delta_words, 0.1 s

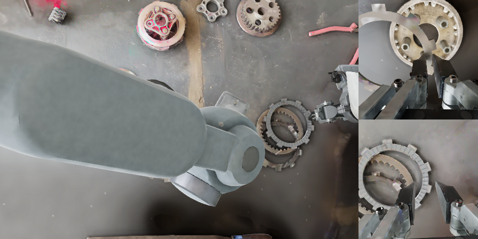R 370 654 97, 0 100 0, 99 0 13, 27. L 77 640 -5, 0 100 -6, 86 -4 -51, 9. Camera 699, 10 99 13, 100 -10 0

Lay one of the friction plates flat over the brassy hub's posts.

R down 4 near 3 tipaway 0 close 1 L right 17 down 4 near 5 tipnear 1 ccw 4 close 9
